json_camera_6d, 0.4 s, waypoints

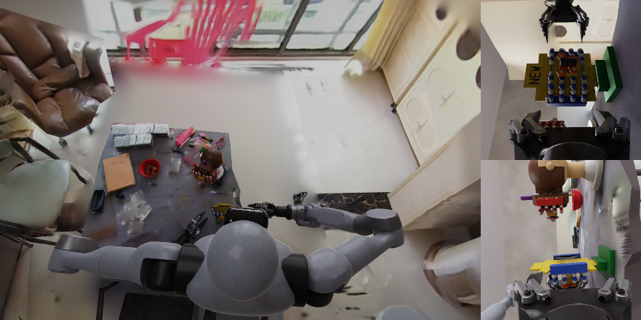R 38 224 1265, -100 -7 3, -1 52 85, 83. L -155 248 1249, 62 -67 40, 0 51 86, 83. Camera 1291, 1 -52 -86
{"right": {"position": [0.038, 0.224, 1.265], "rotation": [0.071, -0.849, 0.523, -0.011, 0.524, 0.852], "gripper": 0.083}, "left": {"position": [-0.155, 0.248, 1.249], "rotation": [0.786, 0.531, -0.317, -0.001, 0.514, 0.858], "gripper": 0.083}}

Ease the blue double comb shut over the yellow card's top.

{"done": true}
